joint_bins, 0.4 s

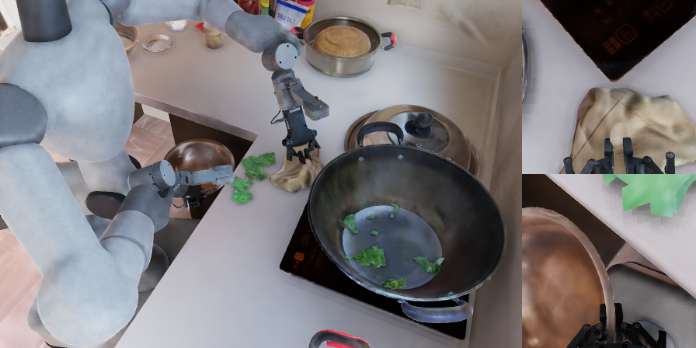R joints 60 41 -116 -125 112 -7 -43, 223 30 -75, 25 52 -82, 33 -84 -43, 5. L joints -63 44 73 -96 -60 53 -14, 492 79 43, 33 -46 -82, -82 -58 0, 10. Camera 444 -628 800, -6 65 -76, 100 10 1

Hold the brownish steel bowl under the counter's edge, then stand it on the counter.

125 125 134 133 132 118 125 0 140 127 118 119 112 136 159 0
